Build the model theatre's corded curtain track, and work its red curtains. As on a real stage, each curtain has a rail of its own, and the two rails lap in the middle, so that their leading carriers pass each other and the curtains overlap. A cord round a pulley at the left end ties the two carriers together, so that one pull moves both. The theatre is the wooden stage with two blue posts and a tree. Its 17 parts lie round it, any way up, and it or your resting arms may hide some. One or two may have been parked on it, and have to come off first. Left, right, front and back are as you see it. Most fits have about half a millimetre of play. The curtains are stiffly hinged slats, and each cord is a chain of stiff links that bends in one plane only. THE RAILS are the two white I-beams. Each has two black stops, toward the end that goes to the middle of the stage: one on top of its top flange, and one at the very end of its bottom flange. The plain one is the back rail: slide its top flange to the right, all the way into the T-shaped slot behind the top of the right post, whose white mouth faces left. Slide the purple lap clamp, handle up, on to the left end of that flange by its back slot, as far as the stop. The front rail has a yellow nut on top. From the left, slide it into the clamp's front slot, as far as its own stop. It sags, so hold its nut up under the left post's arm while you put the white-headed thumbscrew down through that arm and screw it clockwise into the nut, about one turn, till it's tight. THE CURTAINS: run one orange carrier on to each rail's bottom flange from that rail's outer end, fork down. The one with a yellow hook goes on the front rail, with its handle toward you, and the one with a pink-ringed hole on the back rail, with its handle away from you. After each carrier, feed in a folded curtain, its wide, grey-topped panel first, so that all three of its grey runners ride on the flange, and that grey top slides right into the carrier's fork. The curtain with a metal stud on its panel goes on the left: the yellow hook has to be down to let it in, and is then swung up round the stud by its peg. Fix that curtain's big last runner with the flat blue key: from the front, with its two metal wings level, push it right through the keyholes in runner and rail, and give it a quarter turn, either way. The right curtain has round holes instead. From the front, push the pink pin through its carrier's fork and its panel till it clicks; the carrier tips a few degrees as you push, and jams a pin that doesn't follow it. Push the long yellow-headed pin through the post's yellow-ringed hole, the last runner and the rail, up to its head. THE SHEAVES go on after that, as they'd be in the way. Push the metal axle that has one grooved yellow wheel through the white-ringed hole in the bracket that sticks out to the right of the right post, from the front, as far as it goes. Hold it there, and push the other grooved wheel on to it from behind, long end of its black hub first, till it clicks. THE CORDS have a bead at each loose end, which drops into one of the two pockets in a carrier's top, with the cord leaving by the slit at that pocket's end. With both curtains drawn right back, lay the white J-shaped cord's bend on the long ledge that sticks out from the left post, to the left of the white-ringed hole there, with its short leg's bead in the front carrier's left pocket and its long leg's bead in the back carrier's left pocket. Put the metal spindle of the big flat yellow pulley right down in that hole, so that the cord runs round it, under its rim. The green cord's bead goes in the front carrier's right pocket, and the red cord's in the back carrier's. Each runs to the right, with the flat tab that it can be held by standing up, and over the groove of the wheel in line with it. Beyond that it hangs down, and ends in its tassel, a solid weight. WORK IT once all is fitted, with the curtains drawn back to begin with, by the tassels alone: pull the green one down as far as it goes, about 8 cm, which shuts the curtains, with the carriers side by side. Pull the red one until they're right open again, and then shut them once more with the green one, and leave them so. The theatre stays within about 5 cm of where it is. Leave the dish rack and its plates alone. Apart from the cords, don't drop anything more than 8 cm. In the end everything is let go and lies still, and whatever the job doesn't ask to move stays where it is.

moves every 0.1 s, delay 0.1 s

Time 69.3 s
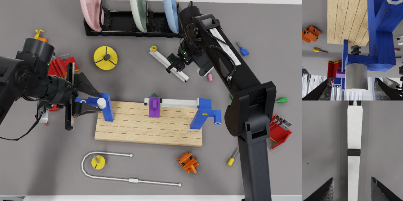C565 R531699375482596522430503429034 L473660322571570509489499599037

L505505503
L503504503
L501502503
L500500503
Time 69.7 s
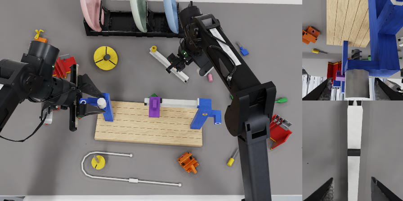C565 R531699375482596522430503429034 L474661322571570509489499599037

L500500502
L500500502
hold
hold
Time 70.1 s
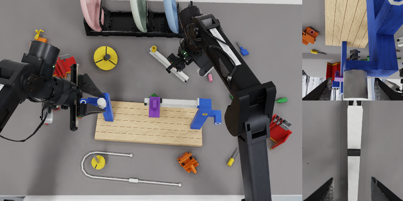C565 R531699375482596522430503429034 L474662322570570510488498599037

L500500501500500500463
L500500500500500500463
L500499500500500500478
L500500499500500500481
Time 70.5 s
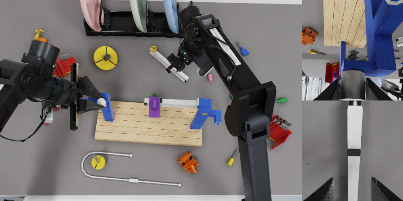C565 R531699375482596522430503429034 L474661323570570510488497599020

L500500500500500500481
L500500500500500500481
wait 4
L500497500
L500495500
L500491500
L500488500
L500487500
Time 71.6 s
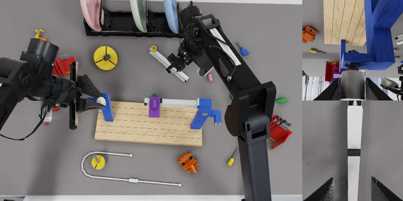C565 R531699375482596522430503429034 L474659323570570510488497599020

L500487500
L500487499
L500487499
L500492499
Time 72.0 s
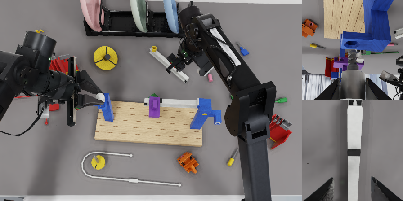C565 R531699375482596522430503429034 L474654323570570511488497599020

L500498499
hold
hold
hold
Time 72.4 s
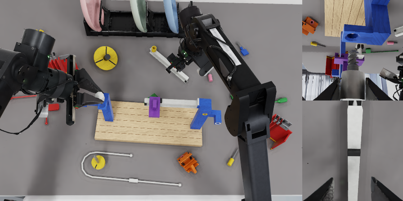C565 R531699375482596522430503429034 L474652323570570511488497599020

R498510502
R497518503499500500500
R496522503498500499500
R498514501
R497509501
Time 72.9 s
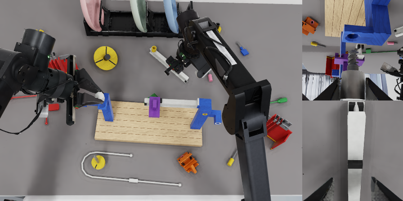C565 R531705375483596520430503429034 L474652323570570510488497599020

R497507503
R497510502
R499510500
R499509500
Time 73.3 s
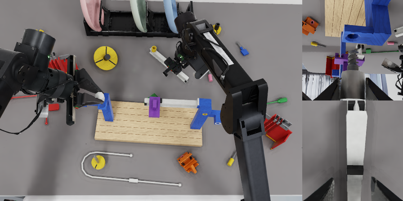C565 R530708376483596521430503429034 L474652323570570510488497599020

R499509501
R499510501
R499510500
R499506499
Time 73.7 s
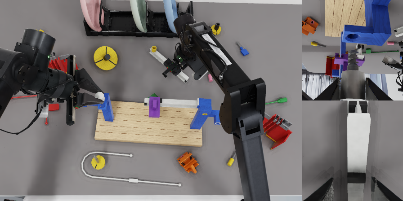C565 R530710377483596521430503429034 L474652323570570510488497599020

R499504499
R499502499
R500502499
R500502499
R500502499
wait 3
